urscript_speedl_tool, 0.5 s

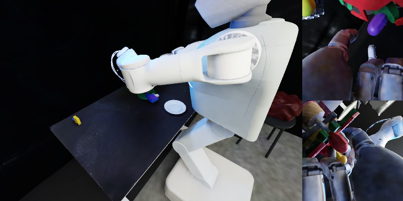R 57 432 906, -38 51 -77, 90 2 -43, 33, tips -48 -73 201, -46 -115 201, -26 -75 100, -5 -78 93, 13 -85 83. L -103 396 943, 44 72 54, -77 -1 64, 33, tips -45 75 197, -44 116 197, -25 77 99, -4 79 94, 15 84 84. Camera 622, 0 62 79, 100 0 0

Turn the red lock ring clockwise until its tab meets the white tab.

speedl(in_tool([-0.131, -0.009, -0.057, -0.05, 0.09, -0.17]), a=5) # right
rq_move(161) # right
set_thumb([0.000, 0.000, 0.000]) # right
set_index([0.000, 0.000, 0.000]) # right
set_middle([0.000, 0.000, 0.000]) # right
set_ring([0.000, 0.000, 0.000]) # right
set_little([0.000, 0.000, 0.000]) # right
speedl(in_tool([0.000, 0.000, 0.000, 0.00, 0.00, 0.00]), a=5) # left
rq_move(163) # left
set_thumb([0.000, 0.000, 0.000]) # left
set_index([0.000, 0.000, 0.000]) # left
set_middle([0.000, 0.000, 0.000]) # left
set_ring([0.000, 0.000, 0.000]) # left
set_little([0.000, 0.000, 0.000]) # left
